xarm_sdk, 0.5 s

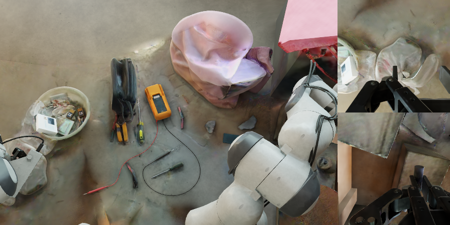R 298 -723 211, 0 0 -100, 28 96 0, 13. L 284 382 342, 6 8 -99, -81 59 0, 63. Camera -10 -74 1315, 39 -8 -92, -20 -98 0
right.set_servo_cartesian([298.1, -722.8, 211.3, 179.9, -0.2, 163.5])
right.set_gripper_position(126)
left.set_servo_cartesian([284.0, 381.9, 341.6, -180.0, 6.0, -126.4])
left.set_gripper_position(608)

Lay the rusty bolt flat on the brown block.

right.set_servo_cartesian([297.1, -722.0, 191.6, 179.9, -0.1, 163.5])
right.set_gripper_position(2)
left.set_servo_cartesian([283.9, 381.8, 341.5, -179.9, 6.0, -126.4])
left.set_gripper_position(602)
